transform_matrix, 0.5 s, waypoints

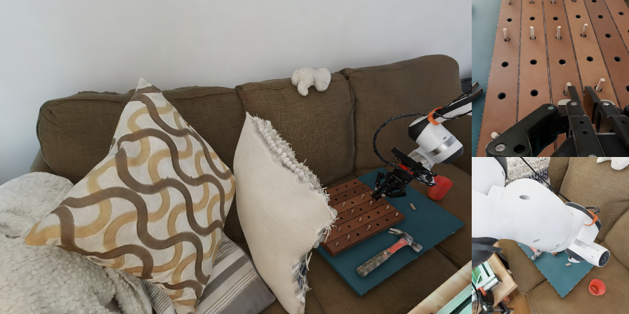R 483 -142 100, 2 81 -59, 100 -3 0, 13. Camera 1 733 880, 70 -37 -60, -43 -90 5
matrix: 0.022 1.000 0.022 0.483 0.590 -0.031 0.807 -0.142 0.807 -0.005 -0.590 0.100; gripper: 0.013

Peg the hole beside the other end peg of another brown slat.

matrix: 0.415 0.899 0.137 0.457 0.616 -0.389 0.685 -0.173 0.669 -0.200 -0.716 0.131
